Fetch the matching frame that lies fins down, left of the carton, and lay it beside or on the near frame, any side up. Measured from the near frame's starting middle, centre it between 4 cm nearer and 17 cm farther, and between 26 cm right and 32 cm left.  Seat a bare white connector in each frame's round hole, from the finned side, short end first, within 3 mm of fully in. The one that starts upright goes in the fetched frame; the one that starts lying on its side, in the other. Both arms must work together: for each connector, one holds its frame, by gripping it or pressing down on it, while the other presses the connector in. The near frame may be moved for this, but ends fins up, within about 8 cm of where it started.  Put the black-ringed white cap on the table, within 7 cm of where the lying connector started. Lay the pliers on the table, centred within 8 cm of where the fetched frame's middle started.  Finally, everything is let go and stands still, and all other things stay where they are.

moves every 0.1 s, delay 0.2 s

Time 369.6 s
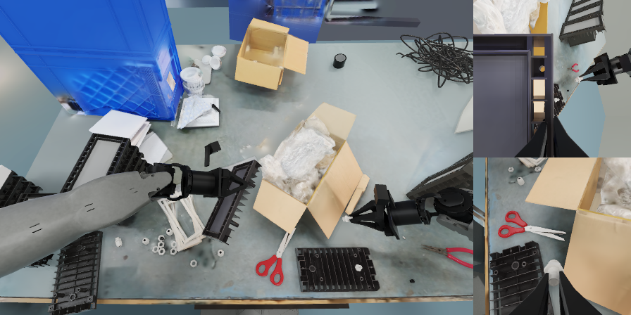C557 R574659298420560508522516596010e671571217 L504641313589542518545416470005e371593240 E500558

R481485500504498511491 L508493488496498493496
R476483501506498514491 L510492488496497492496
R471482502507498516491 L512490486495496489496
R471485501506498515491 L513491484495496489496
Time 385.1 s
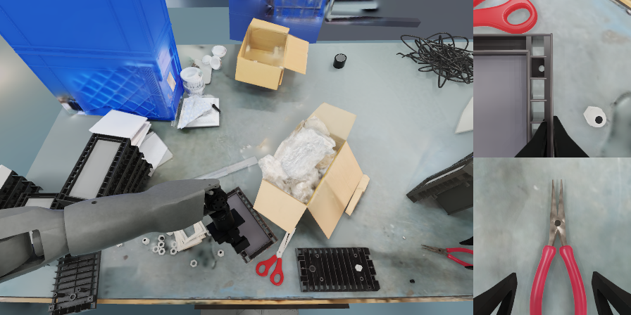C557 R676699282452587513525500597069e671571210 L495697289525590464418500443005e392608260 E500558

R499506503
R499507503
R499506503
R500503503
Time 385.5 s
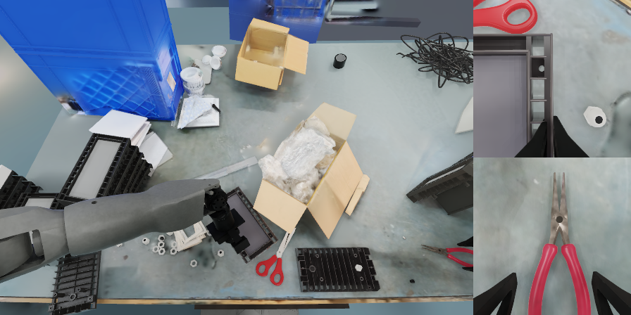C557 R676702282451586513525500597069e671574211 L495697289525590464418500443005e392608260 E500558

R500503503
R500504503
R500506503
R499507502
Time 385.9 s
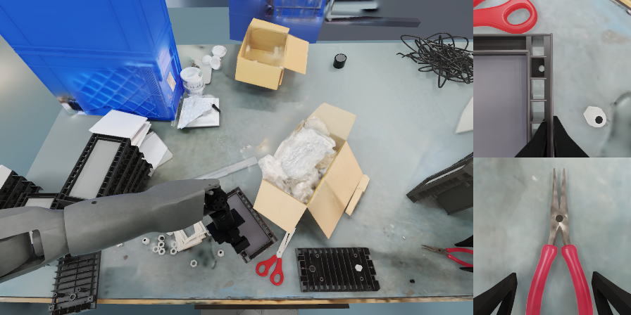C557 R676704282451586513525500597069e670576211 L495697289525590464418500443005e392608260 E500558

R499508502
R500500500500500500500
hold
hold
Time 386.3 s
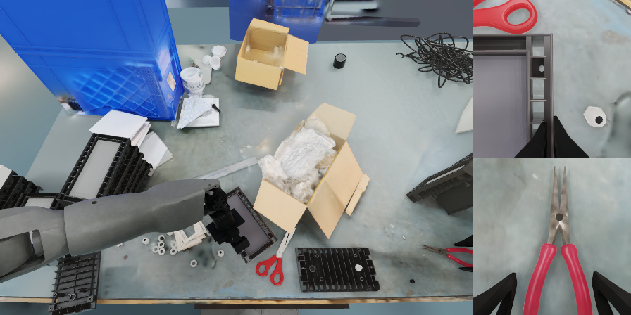C557 R676704283449586512523500597070e670577211 L495697289525590464418500443005e392608260 E500558

R501499502
R501499502
hold
hold
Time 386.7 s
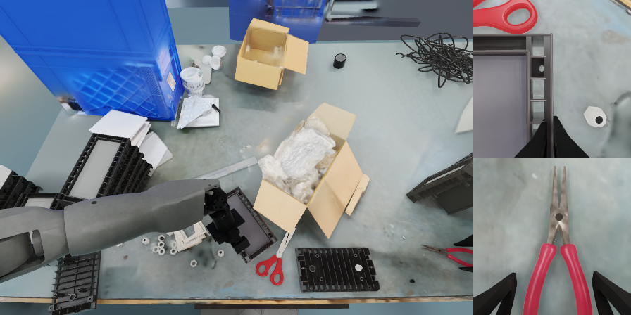C557 R676704283450586512523500597070e670577211 L495697289525590464418500443005e392608260 E500558

hold
R501499500 L500499500500500500504
R501498500
R500498500500500500494 L500499500500500500520
R500499501500500500494 L500499500500500500520
R500499500500499501488 L500500500500500500513
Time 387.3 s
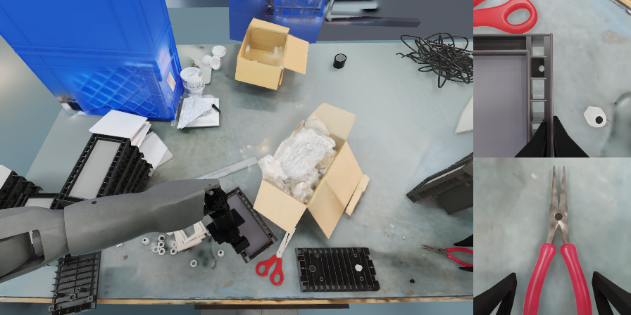C557 R676704283450586512524500597068e670577211 L495697289525590464418500443010e392608260 E500558

R500499499500499501488
R499499499500499501488
R497499499499499501488
R497499498499499501488
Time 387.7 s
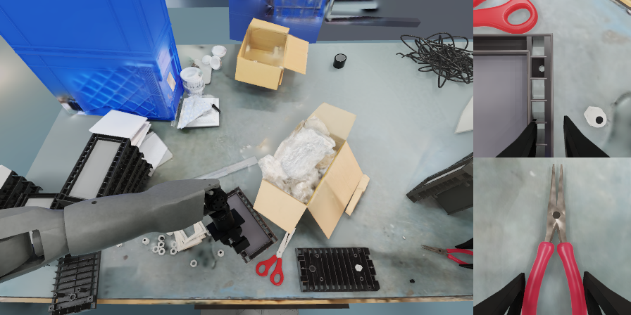C557 R677704283451586513524500597050e670577211 L495697289525590464418500443023e392608260 E500558

R498499499500499500488
R498499499500499500494
R500499499500500500494
R500484500500500500494 L500485500
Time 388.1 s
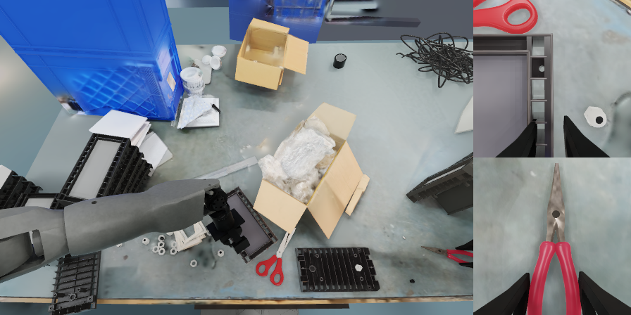C557 R677704283450586512524500597045e670576211 L495697289525590464418500443023e392608260 E500558

R500469500500500500504 L500472500
R491462505501505505500 L488460496
R490461510501511508500 L477456497
R478466513501511509500 L464460491
